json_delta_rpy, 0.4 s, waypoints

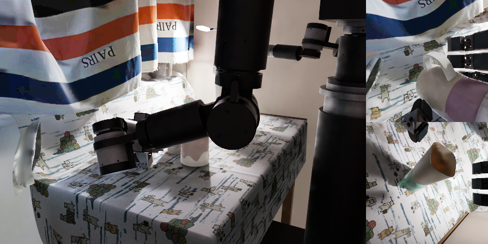R 375 -289 211, 17 28 -95, -55 82 14, 114, tips -110 -42 144, -160 -172 131, -135 -194 130, -108 -212 123. L 538 215 48, 96 24 -12, 27 -92 30, 53, tips -108 56 138, -131 139 132, -90 139 134, -65 156 127. Camera -87 921 377, 47 -84 -26, -87 -49 0

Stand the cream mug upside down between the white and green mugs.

{"right": {"position": {"x": -0.7, "y": 0.2, "z": -2.6}, "rotation": {"roll": 0.1, "pitch": 0.5, "yaw": -0.3}, "thumb": {"thumb_x": 0.2, "thumb_y": -0.2, "thumb_z": -0.1}, "middle": {"middle_x": 0.1, "middle_y": 0.1, "middle_z": 0.0}, "ring": {"ring_x": 0.1, "ring_y": 0.1, "ring_z": 0.0}}, "left": {"position": {"x": 1.3, "y": -11.4, "z": 85.4}, "rotation": {"roll": -1.5, "pitch": -0.8, "yaw": 1.0}, "grip": 0.45, "thumb": {"thumb_x": -0.1, "thumb_y": -0.1, "thumb_z": 0.1}, "index": {"index_x": -0.1, "index_y": 0.1, "index_z": 0.2}, "middle": {"middle_x": 0.1, "middle_y": -0.1, "middle_z": 0.1}}}
